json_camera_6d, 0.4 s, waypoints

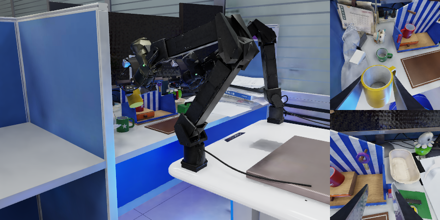R 46 -119 1335, -56 26 78, 78 -15 61, 41. L -113 -59 999, -40 46 79, 85 -13 51, 52. Camera 365, 0 -97 -25
{"right": {"position": [0.046, -0.119, 1.335], "rotation": [-0.279, -0.953, 0.117, 0.777, -0.153, 0.611], "gripper": 0.041}, "left": {"position": [-0.113, -0.059, 0.999], "rotation": [-0.334, -0.880, 0.338, 0.853, -0.129, 0.506], "gripper": 0.052}}

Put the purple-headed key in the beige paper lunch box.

{"right": {"position": [-0.008, -0.136, 1.337], "rotation": [-0.259, -0.965, 0.044, 0.737, -0.168, 0.654], "gripper": 0.042}, "left": {"position": [-0.113, -0.059, 0.999], "rotation": [-0.334, -0.879, 0.339, 0.853, -0.129, 0.506], "gripper": 0.039}}
